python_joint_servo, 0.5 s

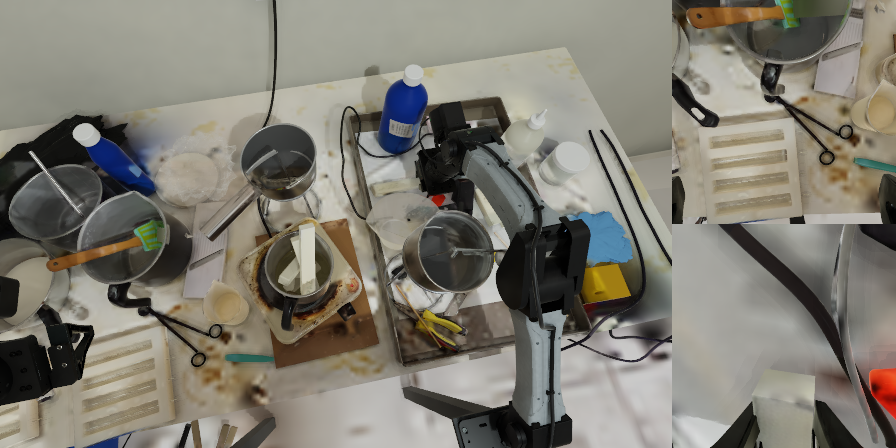R joints 1 144 124 -57 -5 89, 541 -287 20, 24 9 -97, -97 -3 -24, 26. L joints 13 78 99 -84 7 12, 278 354 310, 46 -1 -89, -1 -100 1, 98. Camera 180 4 794, 35 -8 -93, -20 -98 1
right.servo_j([0.018, 2.510, 2.171, -0.994, -0.083, 1.558])
right.gripper.move(0.026)
left.servo_j([0.232, 1.360, 1.726, -1.469, 0.120, 0.204])
left.gripper.move(0.098)

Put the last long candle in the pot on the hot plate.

right.servo_j([0.012, 2.445, 2.249, -1.130, -0.075, 1.549])
right.gripper.move(0.000)
